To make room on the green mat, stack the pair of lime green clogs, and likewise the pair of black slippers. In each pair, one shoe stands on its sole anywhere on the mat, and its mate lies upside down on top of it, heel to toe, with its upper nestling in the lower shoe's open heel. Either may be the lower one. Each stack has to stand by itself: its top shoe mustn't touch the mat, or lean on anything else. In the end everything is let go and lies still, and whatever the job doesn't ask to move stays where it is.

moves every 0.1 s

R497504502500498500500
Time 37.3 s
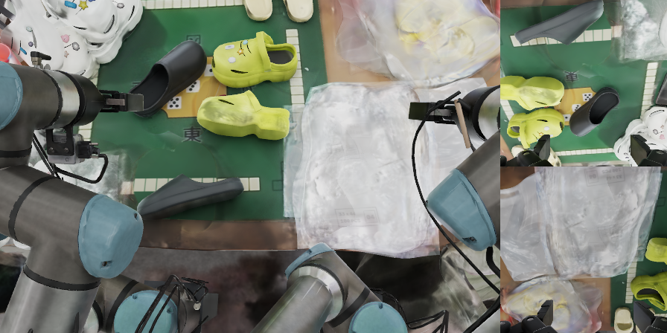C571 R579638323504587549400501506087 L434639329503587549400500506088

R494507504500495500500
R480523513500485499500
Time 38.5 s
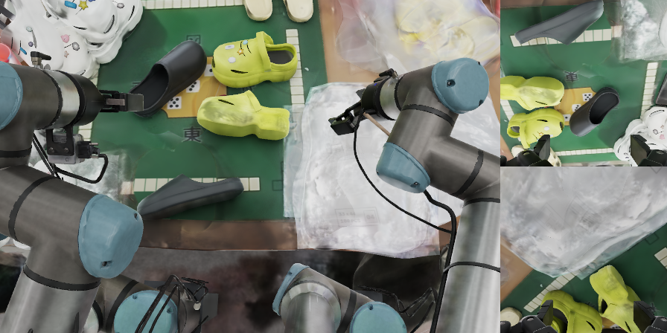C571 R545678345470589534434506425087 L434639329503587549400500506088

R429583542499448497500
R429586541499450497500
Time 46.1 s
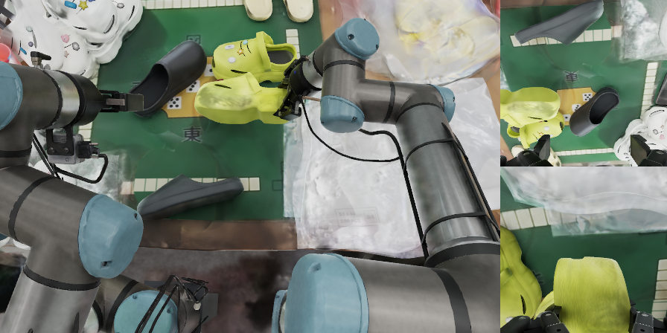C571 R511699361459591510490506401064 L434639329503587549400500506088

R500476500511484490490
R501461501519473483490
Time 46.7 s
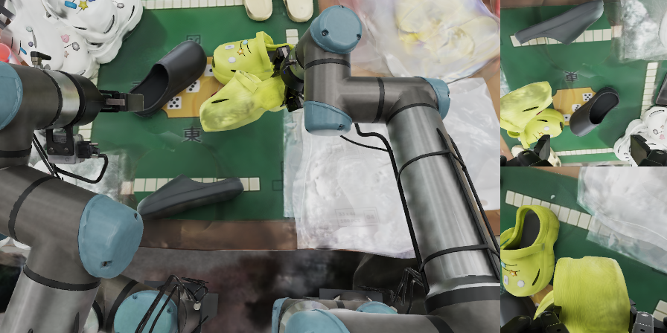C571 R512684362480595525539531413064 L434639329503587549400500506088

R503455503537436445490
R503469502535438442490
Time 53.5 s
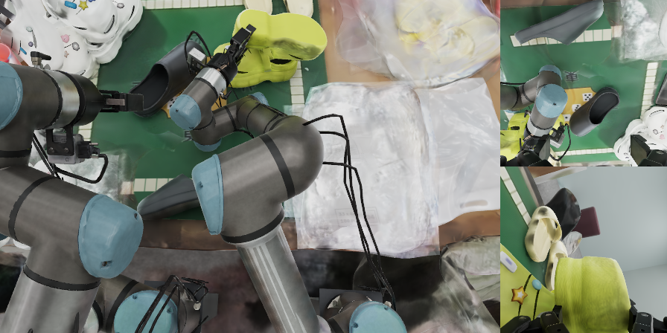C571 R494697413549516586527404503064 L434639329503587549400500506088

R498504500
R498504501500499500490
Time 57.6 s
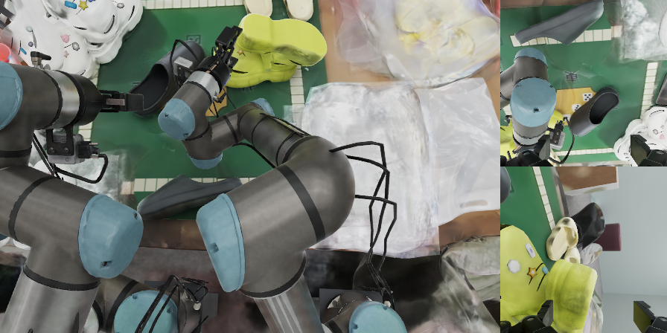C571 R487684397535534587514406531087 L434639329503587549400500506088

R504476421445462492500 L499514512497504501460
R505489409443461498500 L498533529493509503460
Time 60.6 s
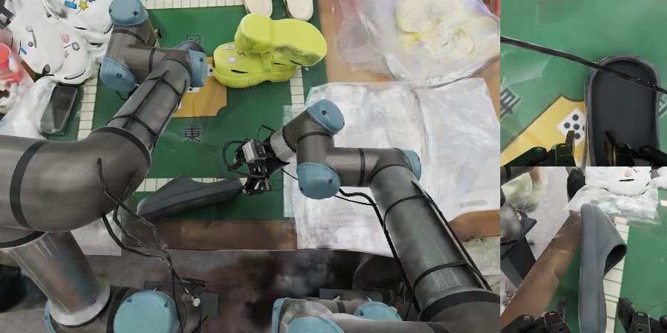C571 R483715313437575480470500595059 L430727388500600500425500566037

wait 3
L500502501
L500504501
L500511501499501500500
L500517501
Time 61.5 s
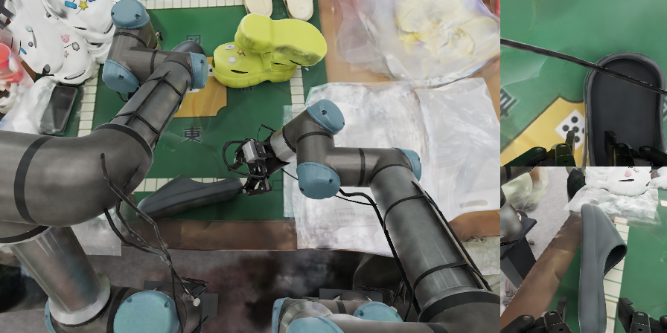C571 R483715313437575480470500595059 L430730388500600500425500567037

L501517500500500500464
L501512500
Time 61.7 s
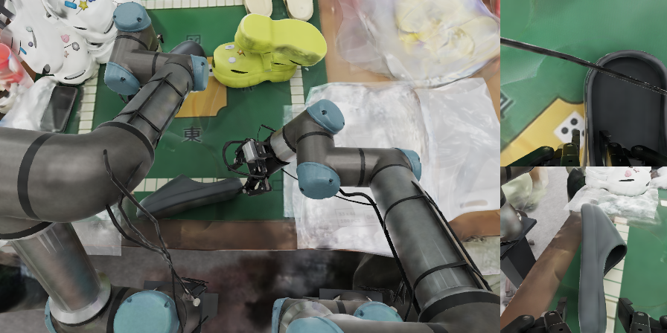C571 R483715313437575480470500595059 L430732388500600500425500567018

L501507500500500500476
L501504500500500500490
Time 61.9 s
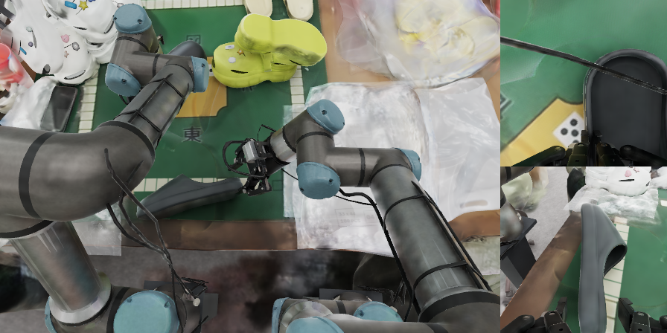C571 R483715313437575480470500595059 L430733388500600500425500567007

L501503500500500500494
L501502500500500500495
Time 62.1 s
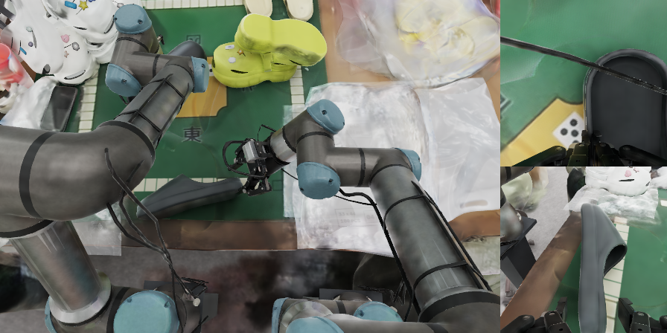C571 R483715313437575480470500595059 L430733388500600500425500567006

R500502500501501500500 L501500500500500500495
R500504499502501499500 L501499500
R495511498502501499500 L499492495
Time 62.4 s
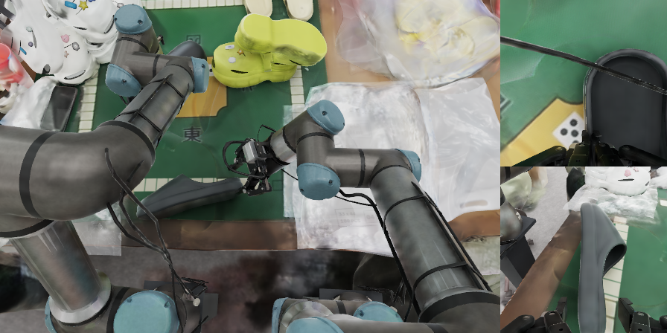C571 R483715313437575481470499596059 L430734388500600500425500567005

R489518496503501498500 L497485491
R483524494 L491484475500502500496
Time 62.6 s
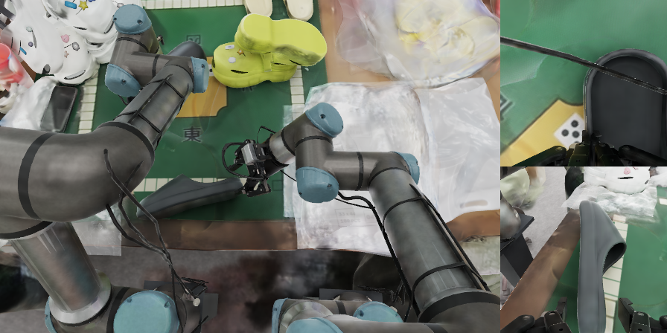C571 R483717313437576482471498596059 L429733387500600500425500567005

R479529493 L485485460500505500496
R480526493 L479489443500515500496
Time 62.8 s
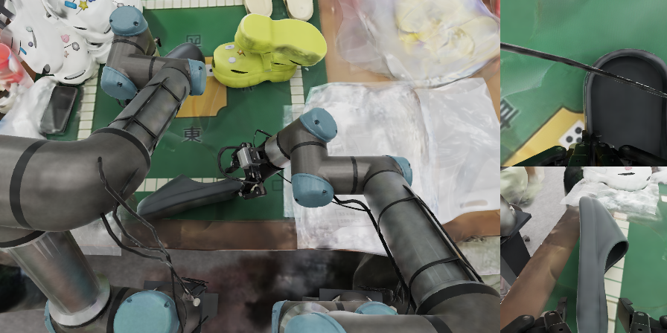C571 R480720313438577483471497596059 L428731383500600499427500568005

R482522494 L474493431500524500496
R487515495499500500460 L472495424500536500496
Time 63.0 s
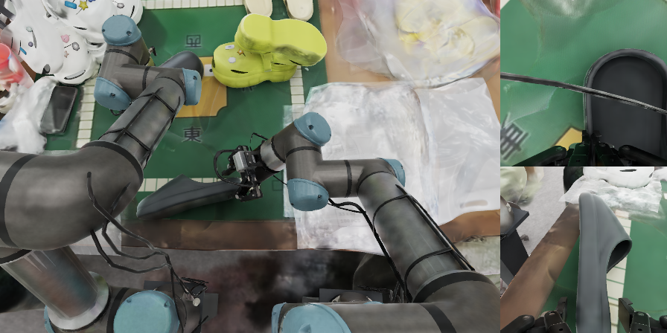C571 R478723312438577484471497596059 L425730375500600499433501574005

R492509497499500501460 L471497421500545500496
R495505497499500501460 L473497428500552500496
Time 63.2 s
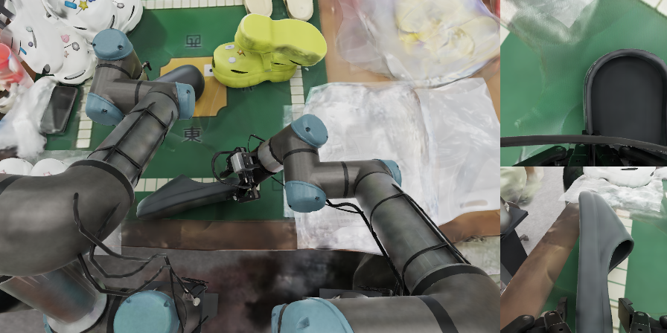C571 R477724312438577483471497596056 L421730366500600499447501585005

R497503498 L476498435500556500496
R498502498500500500460 L482498452500558499496
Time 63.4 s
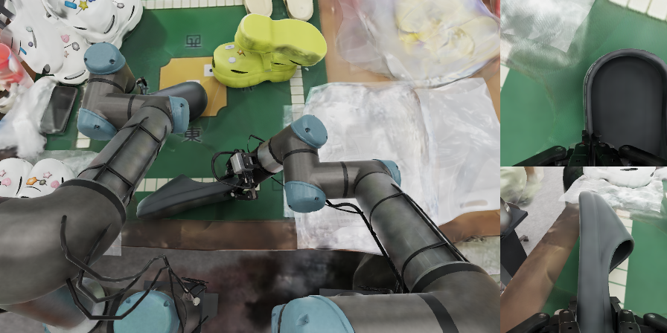C571 R477724312438576483471497596034 L418729357500600499468501595005

R498502498500500500463 L488498466500559499496
R499501498500500500468 L493499479501558499496
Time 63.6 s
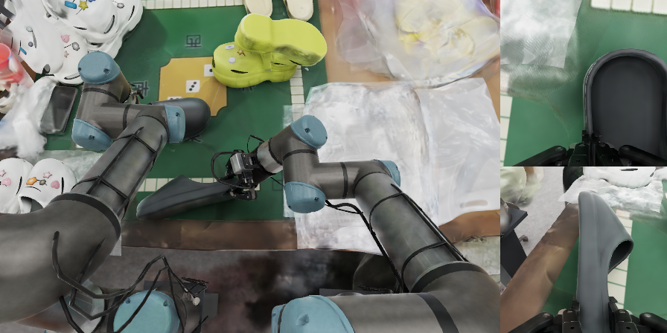C571 R477725312438576484471497596031 L417729353500600499492501600005

R499501498500500500468 L496499489501558499496
R500495499499500500469 L498500495501552499496
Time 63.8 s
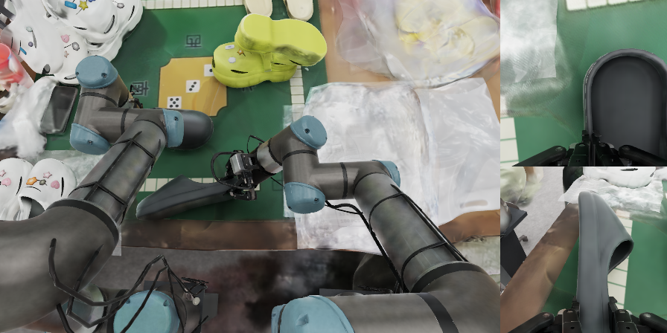C571 R476725311437576484471497596031 L416730351500600499516501599005

R500488499 L499501498501546500496
R500475499496501500490 L500507499500534500496
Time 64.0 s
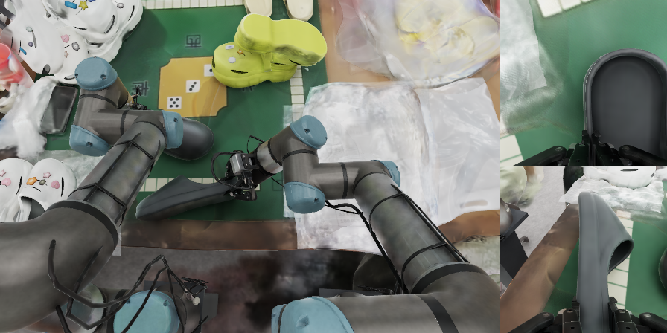C571 R476724311437576483471498596031 L416730351500600499536501593005

R500463500494503500490 L500512500500523500496
R500454500485508501490 L501512500500514500496
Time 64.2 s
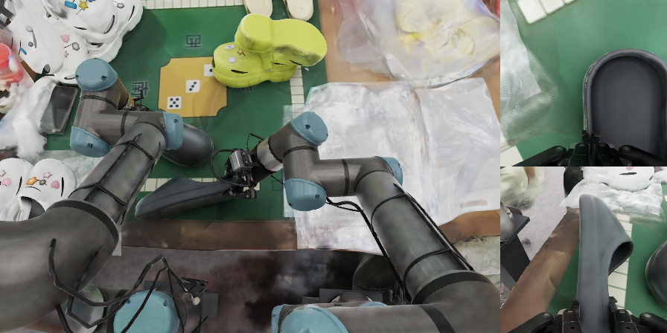C571 R476720311437576482472500596031 L416731350500600499546501589005

R500449500477513501490 L501512500500507500496
R500453500467518502490 L501508500500504500532
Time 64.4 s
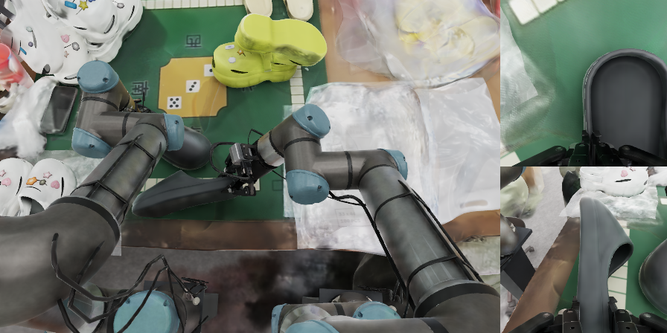C571 R476714311436574478476508597031 L416732350500600499549501587005

R500459499460522502490 L501505500500502500532
R500466499454525502490 L501501501500501500532
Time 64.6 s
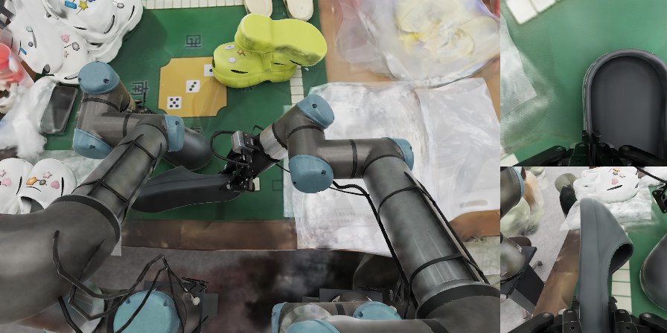C571 R476709311434569472485523596031 L416733350500600499550501587011

R500473499451527502490 L501498501500501500532
R500473500449527502490 L501479501500500500521
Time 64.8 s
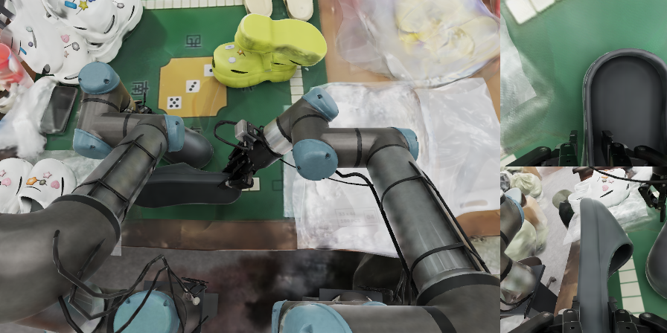C571 R476706310430563467495542590031 L416733350500600499550501586034

R500471501449528503490 L501461501500500500507
R499467501449528503490 L498430501
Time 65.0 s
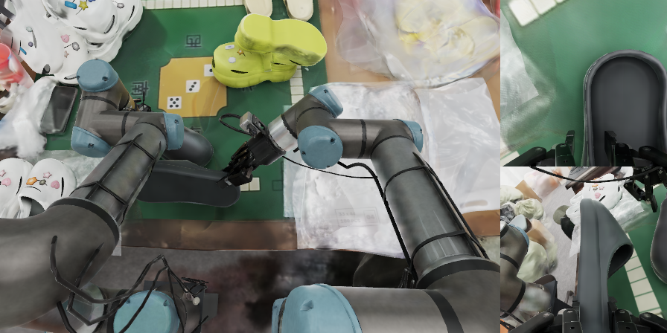C571 R476703310425554462504561579031 L416730350500600499550501586037

R499464502449528503490 L495407500
R499461502448528503490 L479389495501500500540
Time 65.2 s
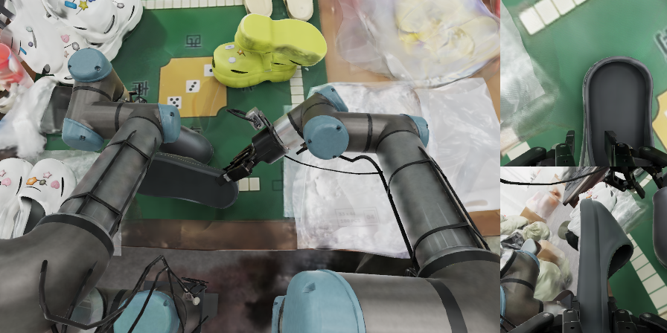C571 R476699310420545461512576564031 L415720351500600499550501586037

R499460503448528503490 L463378490501500500540
R492462511449527502490 L444375484501500500540
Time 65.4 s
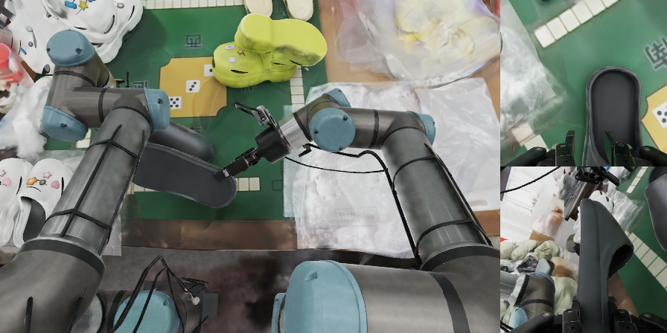C571 R476694310415536462517588544031 L412706350500600499550501586043

R486465520450527502490 L430374479501500500540
R469473539457523502490 L421391476500500500539
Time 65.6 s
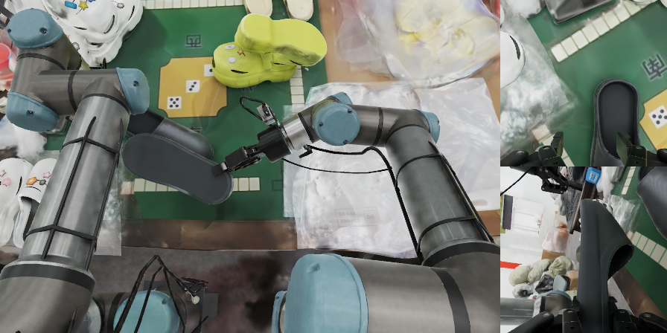C571 R474690312411528465521595522031 L404691348500600499550501586069

R455481556463520502490 L416407474500500500526
R440488572473515502490 L422435476500500500512
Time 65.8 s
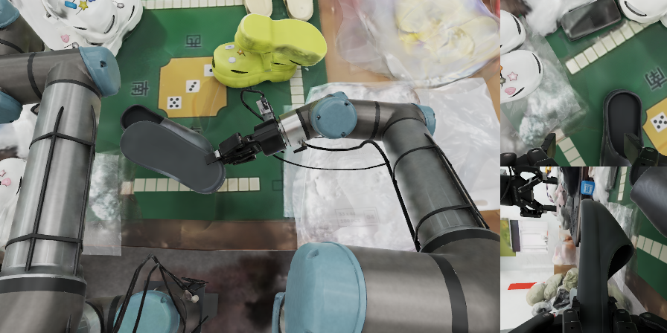C571 R469687318407522469521598504031 L394679345500600499550501586081

R430493582481510501490 L430457478500500500512
R424496587489506501490 L449475484
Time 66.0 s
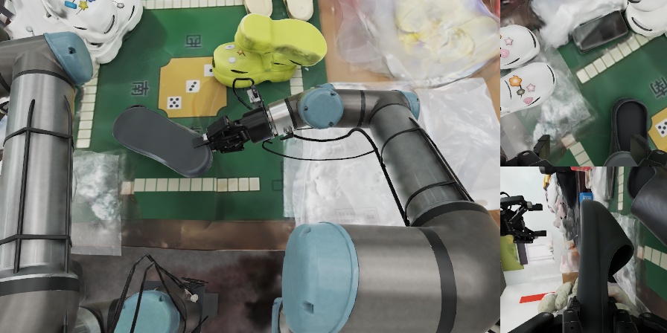C571 R461686328406519472521598494031 L385673342500600499550501586088

R422497589494503501490 L466487489
R428500581497501501490 L480494494
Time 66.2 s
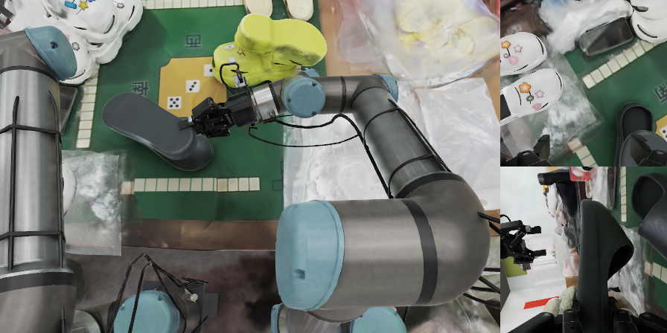C571 R452686338405518473521597491031 L380671340500600499550501586088

R436503572 L490497497
R453515552 L495498499
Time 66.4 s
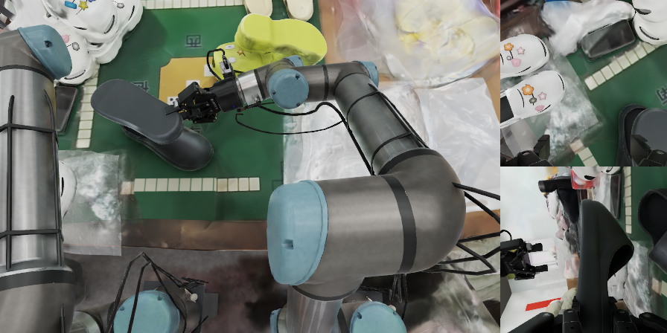C571 R444687347405517473520597490031 L379671340500600499550501586088

R468526536 L498498500
R483535520 L499498500
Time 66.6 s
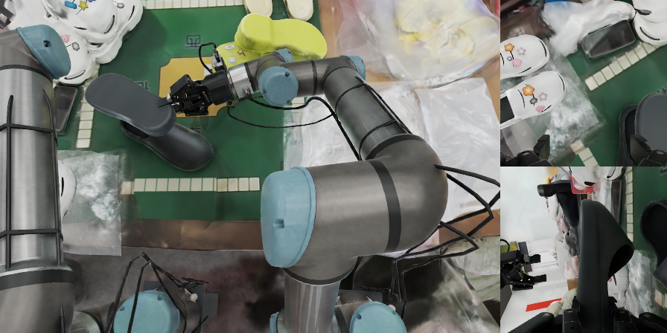C571 R440690352405517473520597490031 L378671340500600499550501586088

R492541510
R498535505
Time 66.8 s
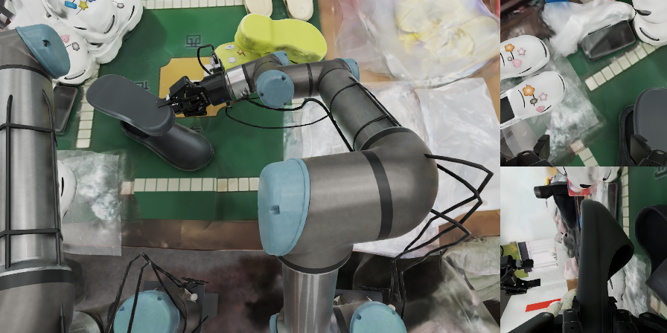C571 R438694354405517473520597490031 L378671340500600499550501586088

R500528501
R500518500
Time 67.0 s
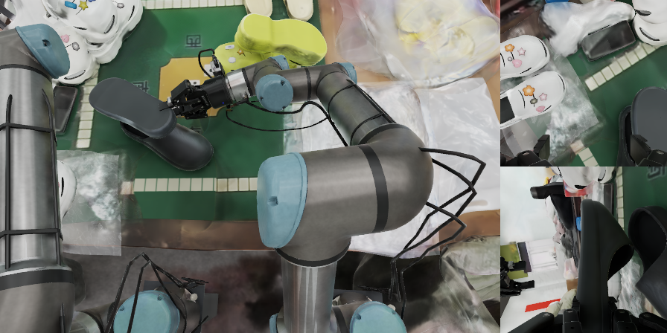C571 R438698354405517473520597490031 L378671340500600499550501586088

R501510500
R500505500
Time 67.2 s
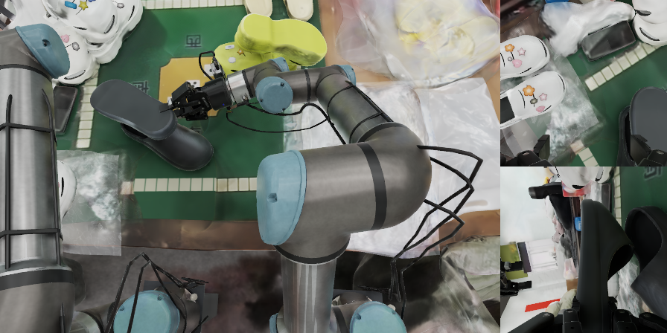C571 R438700354405517473520597490031 L378671340500600499550501586088

R500502500
hold
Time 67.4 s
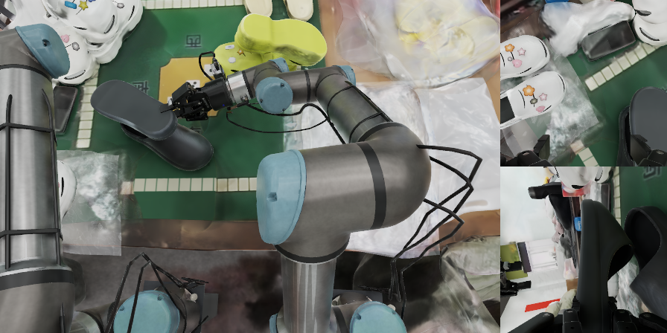C571 R438700354405517473520597490031 L378671340500600499550501586088

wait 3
R501500500
R501501500
R503506497501501499490
R505511495
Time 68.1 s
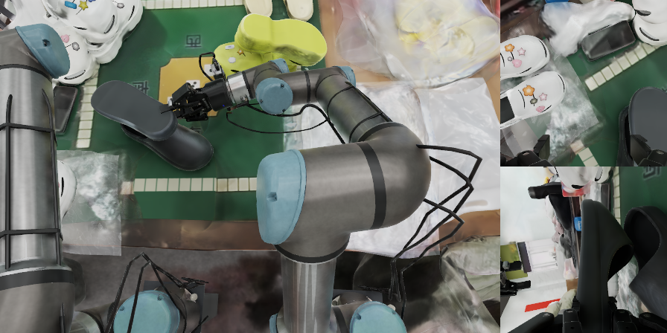C571 R438701354405517473520597490031 L378671340500600499550501586088

R506517495
R506520494502501500490
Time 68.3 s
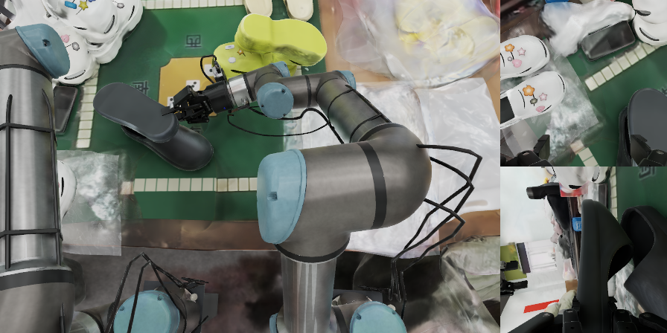C571 R439702353405517473520597491031 L378671340500600499550501586088

R505522496
R504523497
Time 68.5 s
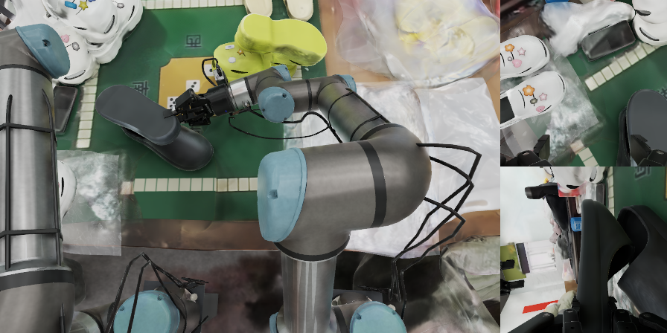C571 R440705352405517474520598491031 L378671340500600499550501586088

R503521499
R502518500
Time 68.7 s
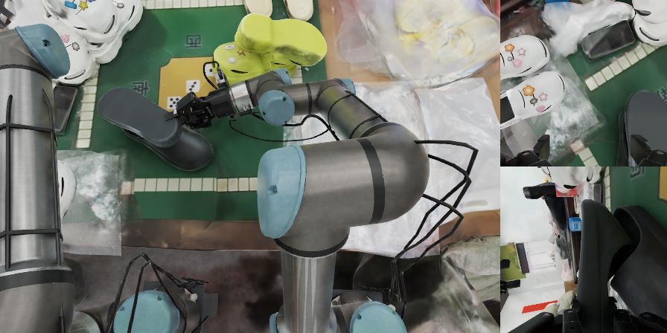C571 R440708352405517474520598492031 L378671340500600499550501586088

R501513500
R501510500
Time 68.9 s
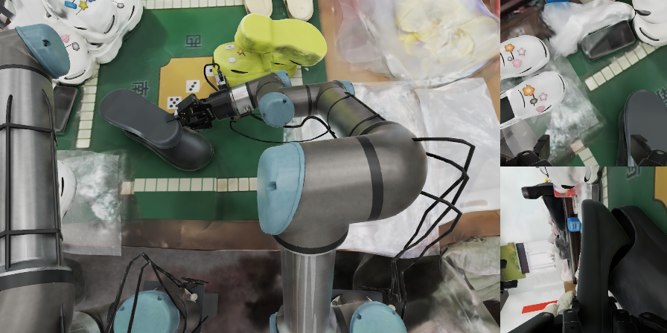C571 R440709352405517474520598492031 L378671340500600499550501586088

R501506500
R501504501
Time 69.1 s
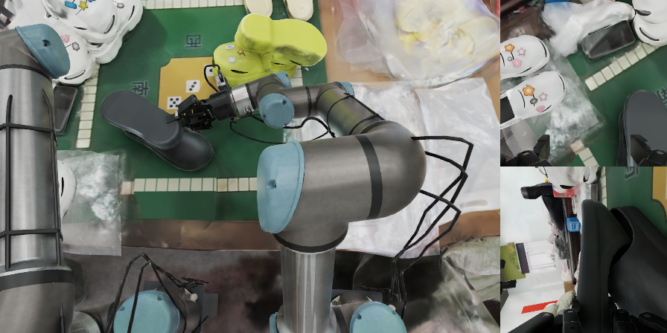C571 R440710352405517474520598492031 L378671340500600499550501586088

R501501501500500499519
R501499501500500499519
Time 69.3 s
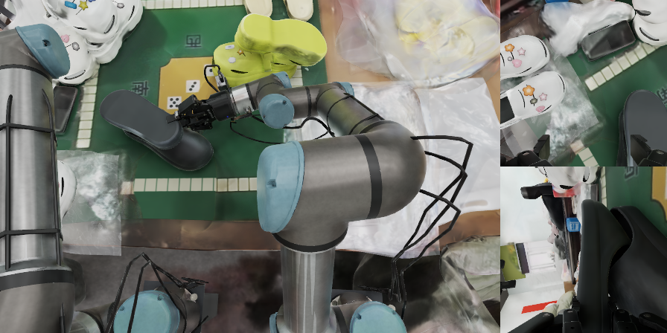C571 R440710352405517474520598492031 L378671340500600499550501586088

R501499500500500499519
R501498500500500500519
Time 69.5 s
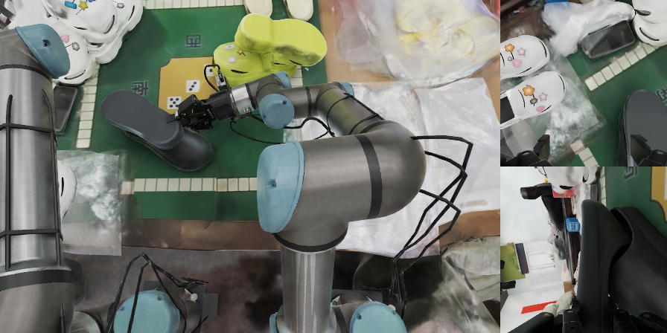C571 R440710352405518474520598492037 L378671340500600499550501586088

R505498501500500500519
R508496502500500500506
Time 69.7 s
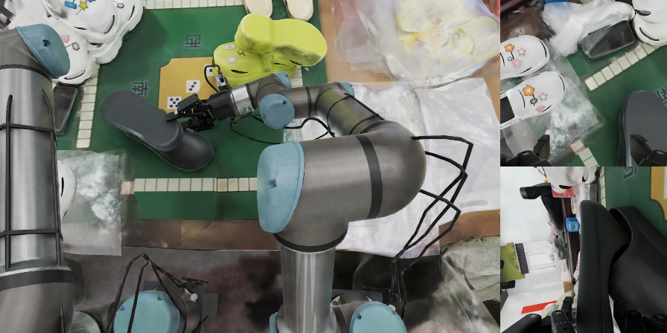C571 R440710352405517474520598491049 L378671340500600499550501586088

R519495505
R528493508
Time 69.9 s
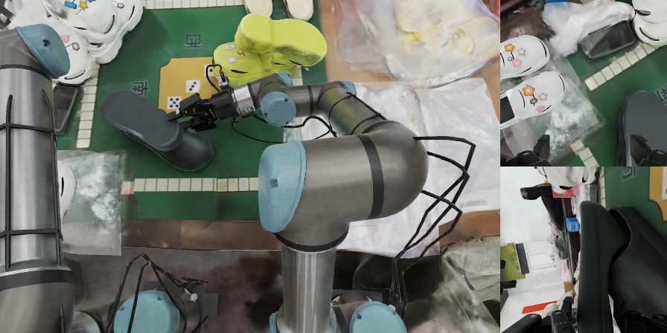C571 R442710352405517474520598491049 L378671340500600499550501586088

R534491509
R536489509
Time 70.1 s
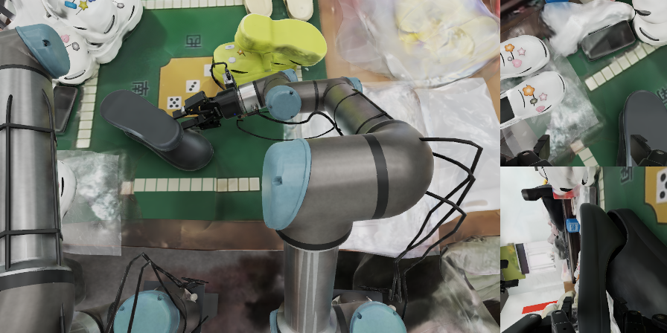C571 R446709354405517474520598491049 L378671340500600499550501586088

R532480502501500500537
R528472495501500500537
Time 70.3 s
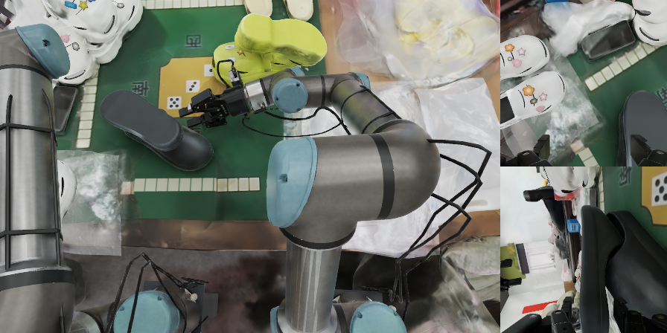C571 R450708354405517474520598491049 L378671340500600499550501586088

R522465489501500500537
R518461485501500500537
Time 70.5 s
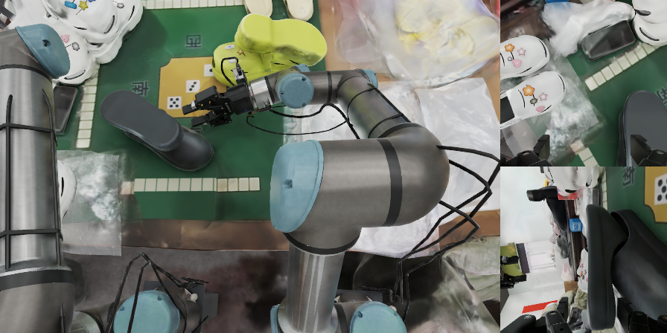C571 R453704353405518474520598492065 L378671340500600499550501586088

R513468487500500500530
R509475489500500500515
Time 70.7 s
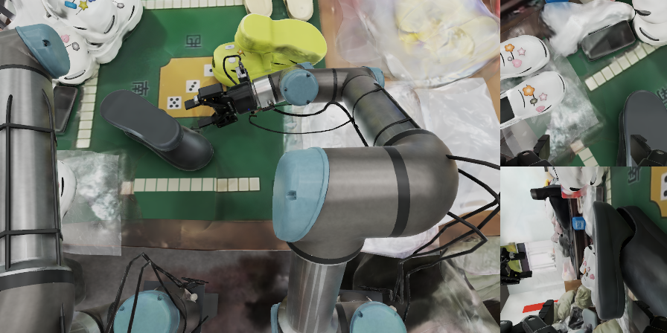C571 R454700352405517474520598492086 L378671340500600499550501586088

R506484493
R504491496
